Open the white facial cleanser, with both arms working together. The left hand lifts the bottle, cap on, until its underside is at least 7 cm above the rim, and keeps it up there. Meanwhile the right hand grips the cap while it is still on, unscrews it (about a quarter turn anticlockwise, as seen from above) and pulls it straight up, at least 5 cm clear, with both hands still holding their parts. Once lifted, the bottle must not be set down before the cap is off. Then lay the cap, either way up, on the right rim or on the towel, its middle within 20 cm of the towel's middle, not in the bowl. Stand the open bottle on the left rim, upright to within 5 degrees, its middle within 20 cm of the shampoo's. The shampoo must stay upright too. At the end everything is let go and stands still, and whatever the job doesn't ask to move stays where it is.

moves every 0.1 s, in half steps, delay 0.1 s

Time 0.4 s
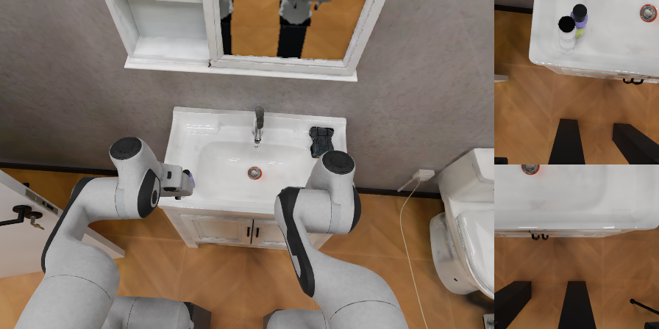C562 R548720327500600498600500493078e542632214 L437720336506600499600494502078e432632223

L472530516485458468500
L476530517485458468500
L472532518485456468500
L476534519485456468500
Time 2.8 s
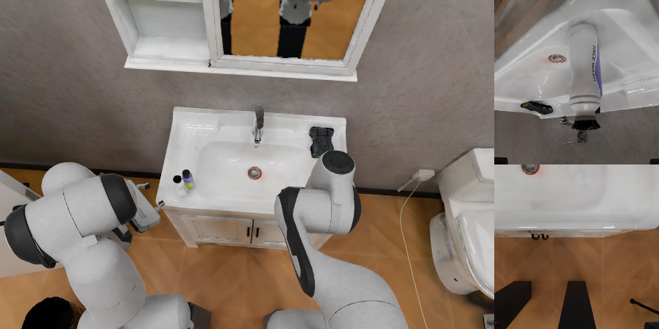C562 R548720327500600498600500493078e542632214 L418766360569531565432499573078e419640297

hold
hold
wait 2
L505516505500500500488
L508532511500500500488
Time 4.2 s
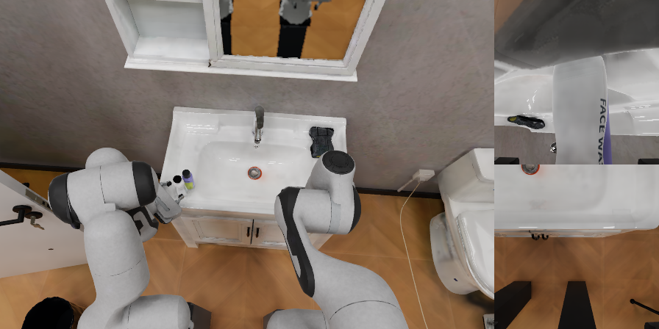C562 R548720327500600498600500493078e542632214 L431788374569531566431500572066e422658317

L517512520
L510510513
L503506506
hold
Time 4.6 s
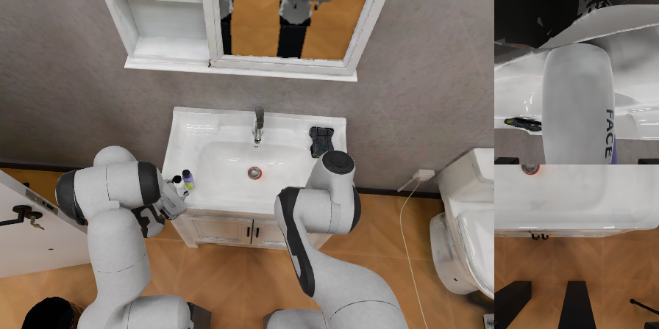C562 R548720327500600498600500493078e542632214 L435791379569531566431500572066e424661319

hold
hold
L500502502500500500460
L500500500500500500460
L502500500500500500460
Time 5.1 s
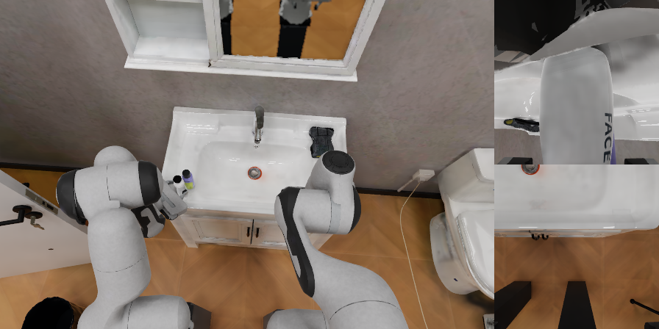C562 R548720327500600498600500493078e542632214 L435791379569531566431500572043e424661320

L502500500500500500466
L500500500500500500467
L500500500500500500467
R484498512500506500500 L500488498500502500490
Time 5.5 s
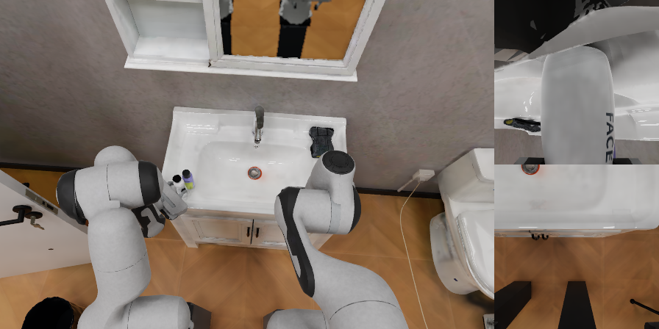C562 R548720327500600498600500493078e542632215 L435791379569531566431500572034e424661319

R469498522500510500500 L499478494500504500490
R430496552500520500500 L496448488498510500490
R409498571500528500500 L494426485498514500490
R392498583500532500500 L501398480500520500490
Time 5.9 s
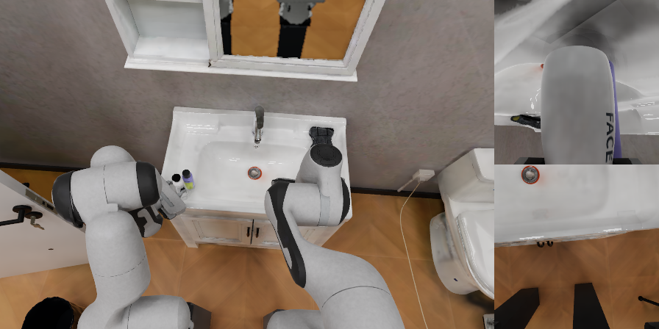C562 R541719332500600499599500484078e542631218 L436787378571531563433500574034e424658317

R392500583500534500500 L511386474500522500490
R394500583500534500500 L543392476500522500490
R392502583500534498500 L568404483500522500490
R392506583500532498500 L605446498498524500490
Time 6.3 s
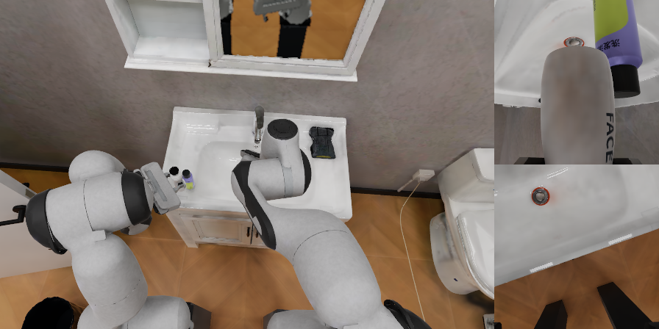C562 R515719351499600500590500457078e538627241 L441763373581530551447500585034e427642301

R394510583500532498500 L615476513498524500490
R396512583500534500500 L616500524500524500490
R397514585500534498500 L611506531500522500490
R411512573500528498500 L589506530500516500490
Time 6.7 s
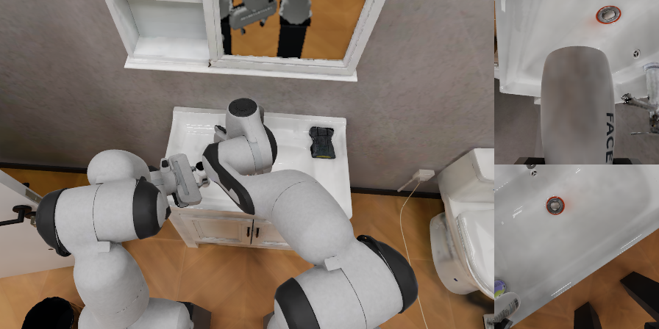C562 R496721366499600500579500439078e536628261 L463757375588531537462500592034e433639297

R424512561500524498500 L576506526500514500490
R453506539500516498500 L545504518500508500490
R469504524500510498500 L528502514500506500490
R487502510 L507498507
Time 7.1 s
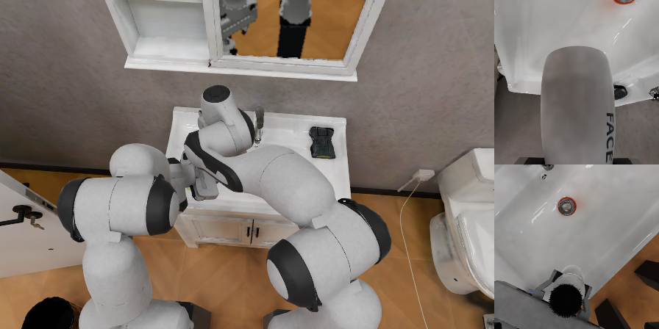C562 R479723379500600500566500425078e534633279 L480759380591531526472500596034e438642302

R499500504
hold
hold
hold
hold
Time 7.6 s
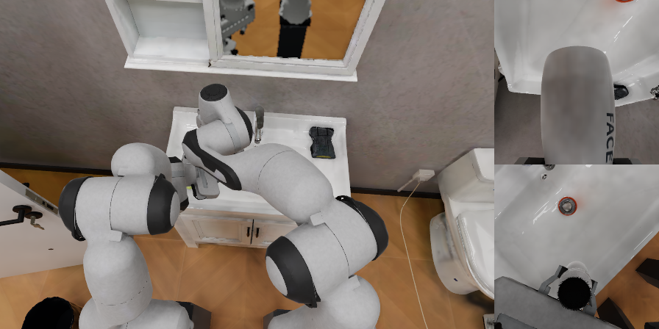C562 R478724379500600500565500424078e533634280 L481759380592531526473500596034e439643303

hold
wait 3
R498520502500500500470
R498538502500500500470
R498564502502500500486
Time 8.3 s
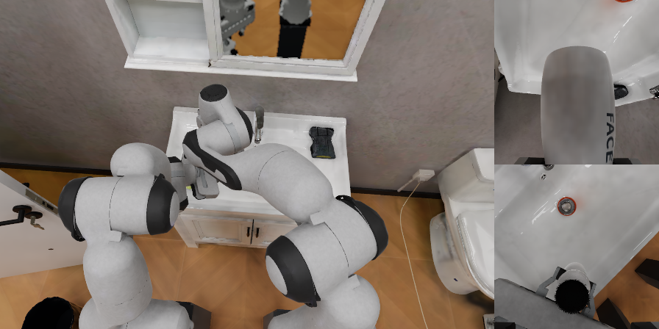C562 R478724379501600499565499424063e533634280 L481759380592531526473500596034e438643303

R498574502502500500507
R498564500
R498550502
R498528502
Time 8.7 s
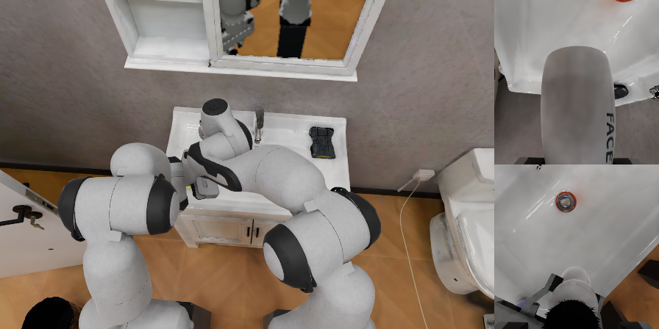C562 R478739380501600500565499424049e533637286 L481759380592531526473500596034e438643303

R498518500
R498508500500500502460
R500504502500500502460
R498502500500500500468
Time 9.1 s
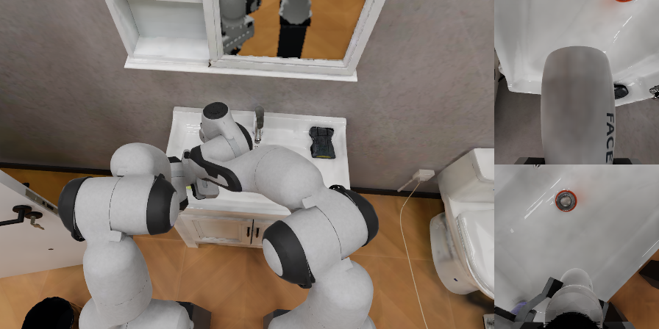C562 R478742380501600500565499424031e532638288 L481759380592531526473500596034e438643303

R498502500500500500471
R500502500500500500471
R500502500500500500471
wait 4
R500502500500480500490
R500502500500460500490
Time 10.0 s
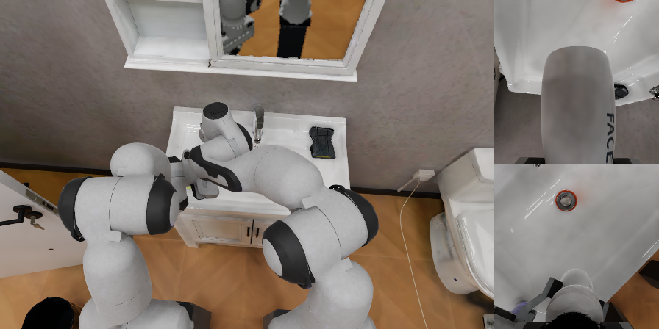C562 R478742380501600500565499424029e532638288 L481759380592531526473500596034e438643303

R500500500500438500490
R500500500500422502490
R500500500500418502490
R502502500500418500490
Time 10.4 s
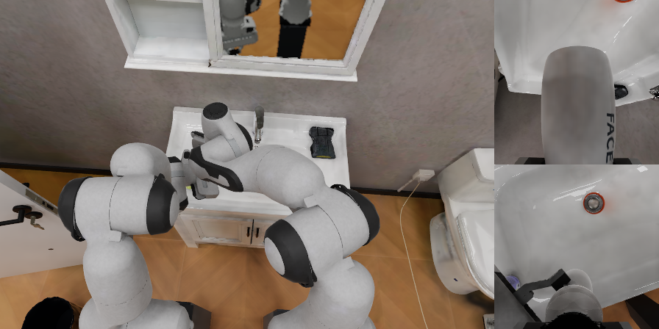C562 R478742380500600500595500467029e533639288 L480759380592531526473500596034e438643303

R502502500500420500490
R502502500498420500490
R502500500498418500490
R502500500500418500490
